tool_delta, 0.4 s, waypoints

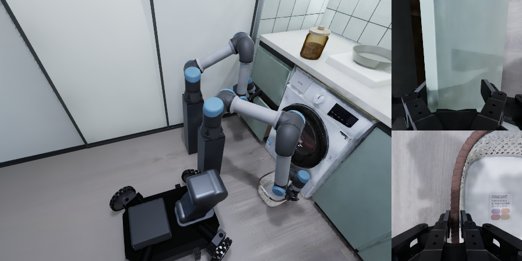R 679 1380 699, -3 100 0, -41 -1 91, 13. L 566 1092 1514, 52 84 17, -80 54 -26, 66. Camera 1438, 0 70 71, 100 0 0

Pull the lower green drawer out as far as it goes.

R500500500500500500487 L500528470459500499499
